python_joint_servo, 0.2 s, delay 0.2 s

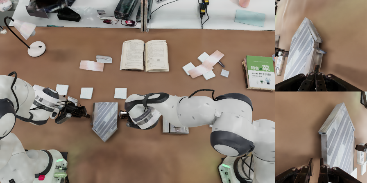R joints 53 42 16 -104 105 171 139, 276 130 26, -2 67 -74, -2 74 67, 19. L joints -52 10 39 -160 -77 129 -130, 272 335 40, -19 -67 -72, -21 74 -64, 0. Camera 1 4 1129, 38 2 -93, 3 -100 -1
right.servo_j([0.928, 0.730, 0.287, -1.817, 1.827, 2.990, 2.426])
right.gripper.move(0.019)
left.servo_j([-0.911, 0.171, 0.687, -2.786, -1.340, 2.244, -2.265])
left.gripper.move(0.000)

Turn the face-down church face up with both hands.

right.servo_j([0.930, 0.729, 0.284, -1.817, 1.830, 2.989, 2.425])
left.servo_j([-0.907, 0.229, 0.669, -2.765, -1.395, 2.220, -2.222])
